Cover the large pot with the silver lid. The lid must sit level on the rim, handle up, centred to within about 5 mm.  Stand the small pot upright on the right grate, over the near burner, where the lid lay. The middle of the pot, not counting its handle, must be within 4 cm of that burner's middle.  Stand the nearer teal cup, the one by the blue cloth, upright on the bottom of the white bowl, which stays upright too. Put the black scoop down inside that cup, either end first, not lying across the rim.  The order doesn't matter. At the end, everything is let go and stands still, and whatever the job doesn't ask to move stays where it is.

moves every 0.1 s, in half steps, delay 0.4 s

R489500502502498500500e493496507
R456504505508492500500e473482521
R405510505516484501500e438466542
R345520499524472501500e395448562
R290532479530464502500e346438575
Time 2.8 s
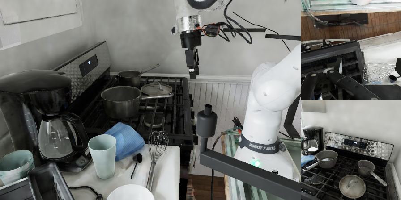C524 R544565448514597478469484406087e635485403

R246548444534454503500e302436572
R304542452527466499500e335454550
R291556414524460501500e314466533
R281572374523454509500e302482510
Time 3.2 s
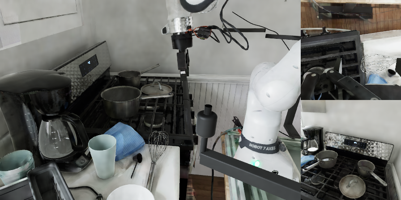C524 R527567446512599488480491402087e627481408

R329554400517466508500e349492502
R326572352516460509500e336504485
R334584323512458513500e337518469
R342592294509454516500e339528457
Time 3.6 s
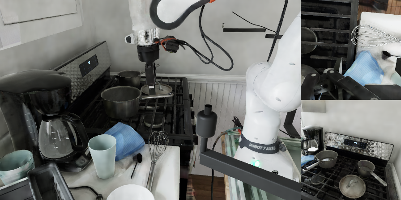C524 R500574435510599502500502400087e607475415

R391570345506468509500e381524465
R417564367505474507500e401526465
R438542414503484507500e432522474
R454520454503490507500e459514481
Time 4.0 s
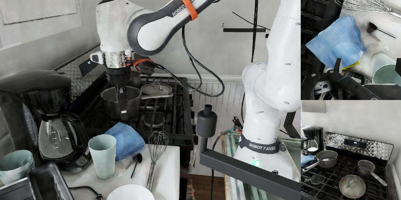C524 R473587406501599510525510404087e584476412

R469504481503496505500
R477496501
R482492509
R486492507
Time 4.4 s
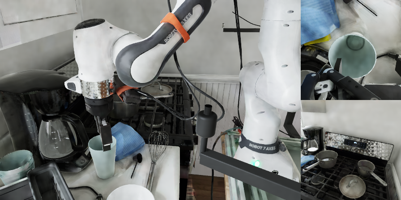C524 R465597387498599511537511408087e571478408

R487494503
R489496502
R494498499
hold
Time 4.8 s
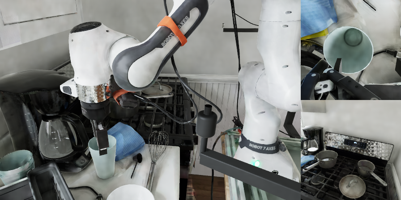C524 R463597387497599511537511408087e569479407

hold
hold
hold
hold
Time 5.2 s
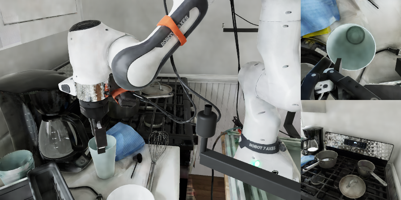C524 R462596387496599512537513408087e569479407

hold
R513498495498500502462
R527498489498500500462
R533516488500500500460
R538532492500500500461
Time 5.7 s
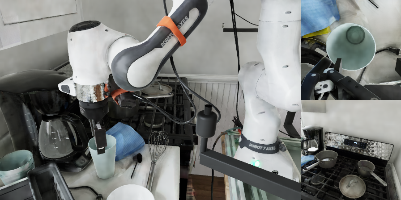C524 R462596387496599512537513408087e569479407

R533544497500500500470
R524552503498500500480
R517546506498500502489
R511540506
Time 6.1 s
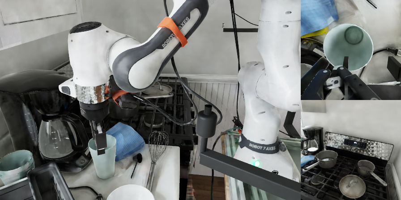C524 R463598386496599512537513408057e568479407

R509530508
R509520508
R509512508
R509508508
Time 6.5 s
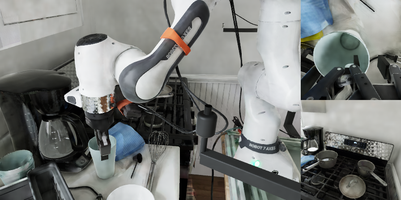C524 R465605386496599511537512408036e567480406

R509504506
R509504506
R509504506500500500463
R509504506500500500463
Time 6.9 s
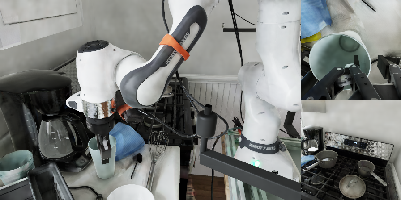C524 R465607386495599511537512408036e566480406

R509502506500500500466
R507500506500500500475
R504498503500500500484
R504494501500500500493
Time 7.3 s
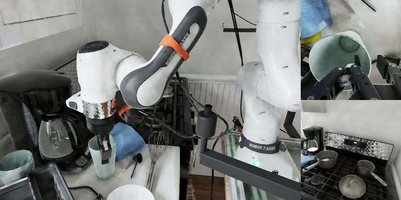C524 R465607386495599511537512408029e566480406

R504496499500500500495
R505496497
R502496498
R502496498
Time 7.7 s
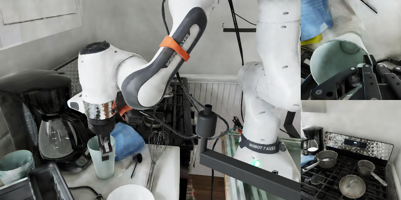C524 R466608387495599512537512408004e566480406

R502496500
R500496500
hold
R500478502
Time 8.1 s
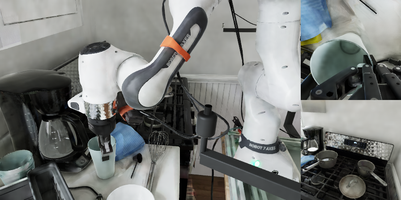C524 R466608387495599511537512408004e566480406

R500462500
R507434493
R515410485
R522414474
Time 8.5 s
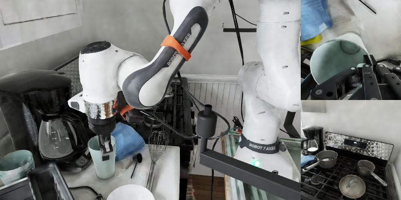C524 R466607387495599511537512408004e567480407

R523424466
R520454471
R512480480499502494496
R507496487497502493496
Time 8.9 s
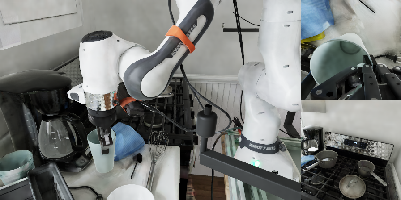C524 R467598386493599512537514408004e572478407

R504502491497502493496
R504504491497502493496
R504504491497502493496
R502502490497500493496
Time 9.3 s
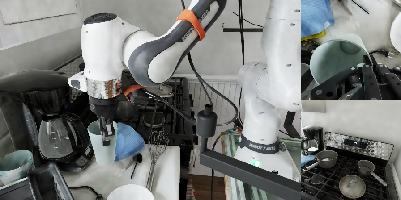C524 R469592383492599512537514408004e577477408

R498500491
R493500493
R493502496
R494504499
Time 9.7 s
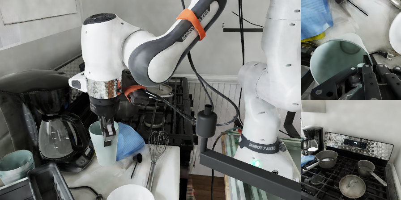C524 R470592383494599512536513408004e577477408

R496504501
hold
hold
hold
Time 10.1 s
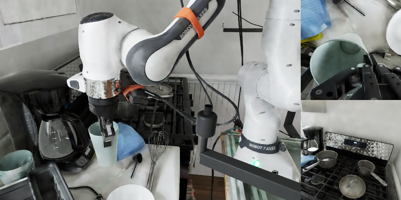C524 R469592382496599511536512408004e576477408

hold
hold
hold
hold
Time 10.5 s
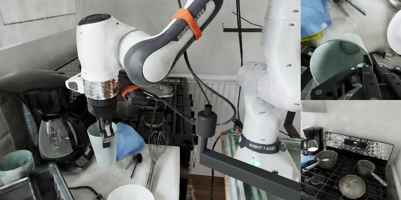C524 R469592382496599511537512408004e575477407

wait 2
R515498487500488500496
R528500473500476500496
R545500458500462502496
R559500449500452502496
R568500445499448504496
R568500445499446506496
R567500444497444505496
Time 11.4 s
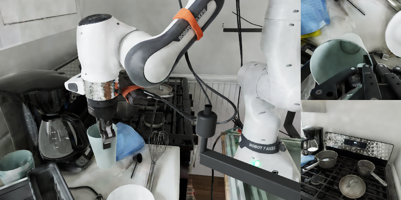C524 R471592379496599511546512412004e576477407

R566500446497444505496
R564502448497444505496
R562502447496444507496
R562504447496444507496
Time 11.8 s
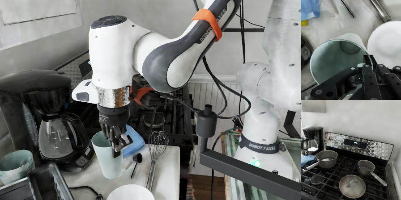C524 R480593370495599510568511427004e581476407

R562506447494444507496
R557522450494448507496
R552536456494452507496
R539554471497464505496
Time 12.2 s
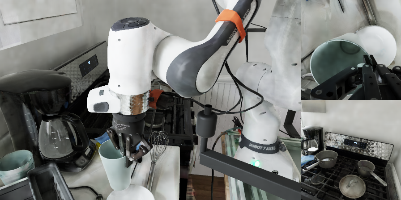C524 R489593361492599508586511450004e586475407

R524566484497478505496
R509558494497488505496
R500548498497494505496
R495534497497496505496
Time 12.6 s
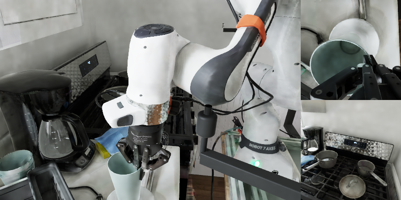C524 R497597354491599505595510472004e589475407

R492526498499496506496
R492520498499496506496
R492518500499498506496
R492516500498498508496
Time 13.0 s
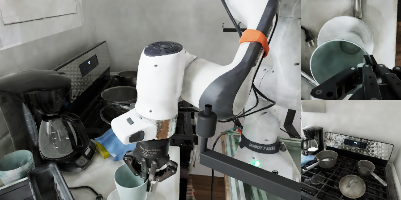C524 R499604353491600504597510476004e587475406

R492514500498498508496
R491512502498498508496
R491510502499498506496
R491508502499498506524
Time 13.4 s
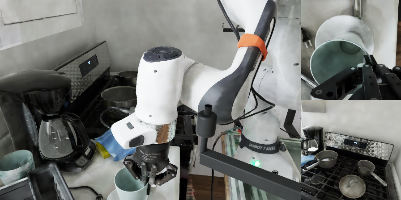C524 R499606353491600503597509476004e586475406

R491508502499498506524
R493506503501498506522
R497506505501500504514
R499504504502500502505
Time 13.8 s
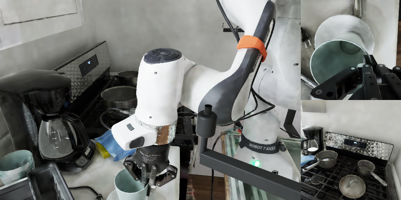C524 R499606352491600503597510476005e585475405

hold
hold
hold
hold
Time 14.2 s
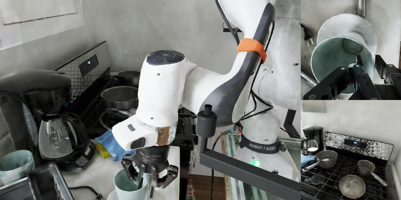C524 R498607353488599503597512478028e585475405

hold
hold
hold
R500480500
